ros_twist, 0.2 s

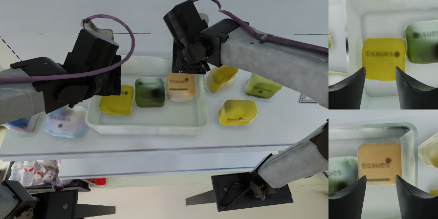R 354 -142 148, 64 -10 -76, -15 -99 1, 46. L 309 95 151, 73 -11 -68, -15 -99 0, 46. Camera -32 -10 618, 46 -9 -88, -10 -99 5

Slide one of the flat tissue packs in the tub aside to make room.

right_twist: {linear: {x: 0.000, y: 0.000, z: 0.000}, angular: {x: 0.00, y: 0.00, z: 0.00}}
right_gripper: {position: 0.045}
left_twist: {linear: {x: -0.010, y: -0.015, z: -0.107}, angular: {x: -0.03, y: 0.01, z: -0.04}}
left_gripper: {position: 0.045}
